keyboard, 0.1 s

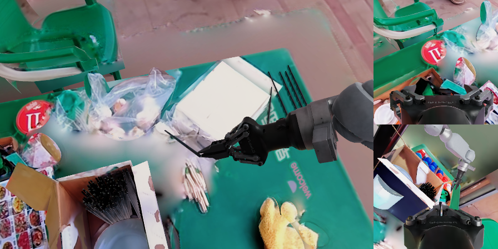R 32 620 268, -88 47 -4, -39 -69 60, 5. L -566 862 381, 19 81 55, 96 -3 -28, 102. Camera 1020, 0 88 47, 100 0 0

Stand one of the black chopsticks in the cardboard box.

R> a12 r18 s10 k4 e1 j1 x4
